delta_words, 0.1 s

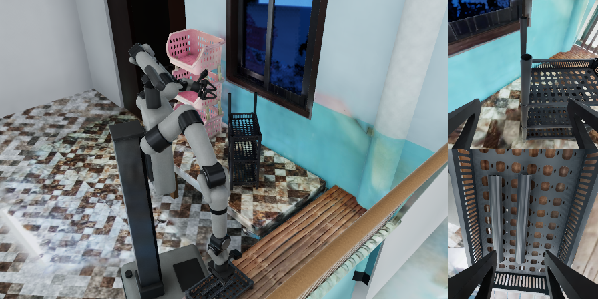R -16 1393 1064, -3 100 5, 72 6 -69, 48. L -53 983 1997, 94 34 2, 3 0 -100, 89. Camera 1482, 0 56 83, 100 0 0

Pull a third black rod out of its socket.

R left 3 up 1 away 2 tipaway 0 open 1 L right 0 tipaway 0
